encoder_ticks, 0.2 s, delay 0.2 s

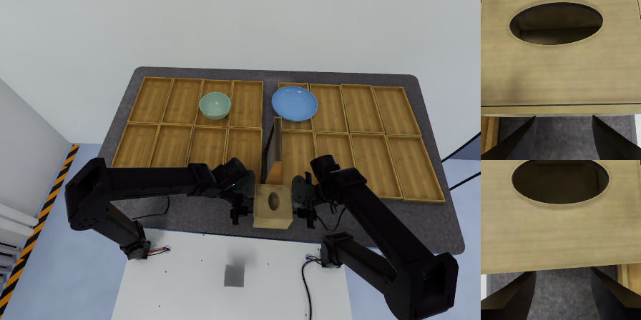R joints 17 58 35 -57 -23 -68, 142 -188 77, 4 42 -90, 100 -6 1, 44. L joints -61 90 52 -21 16 25, 141 -46 72, -2 -57 -82, -100 1 2, 45. Camera -135 -31 834, 50 3 -86, 4 -100 -1
2240,2706,2449,1399,1785,1280,44,1358,3076,2645,1809,2234,2338,45

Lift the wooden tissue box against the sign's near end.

2237,2717,2423,1448,1711,1272,45,1359,3095,2639,1887,2256,2338,45
